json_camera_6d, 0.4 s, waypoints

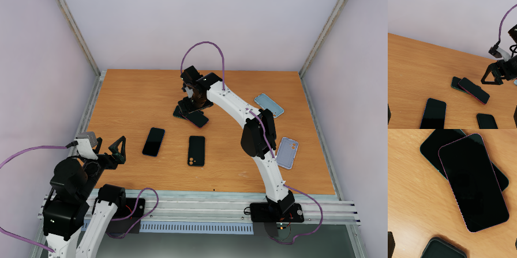R -5 -89 990, -20 26 95, 89 -36 29, 92. L -263 36 710, 23 -72 66, 92 -6 -38, 92. Camera 928, 0 -53 -85
{"right": {"position": [-0.005, -0.089, 0.990], "rotation": [-0.414, -0.897, 0.156, 0.888, -0.360, 0.287], "gripper": 0.092}, "left": {"position": [-0.263, 0.036, 0.710], "rotation": [-0.308, -0.692, -0.653, 0.924, -0.055, -0.378], "gripper": 0.092}}

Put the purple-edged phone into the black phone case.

{"right": {"position": [-0.023, -0.143, 1.022], "rotation": [-0.610, -0.783, -0.119, 0.711, -0.607, 0.355], "gripper": 0.092}, "left": {"position": [-0.263, 0.036, 0.710], "rotation": [-0.308, -0.692, -0.653, 0.924, -0.055, -0.378], "gripper": 0.092}}
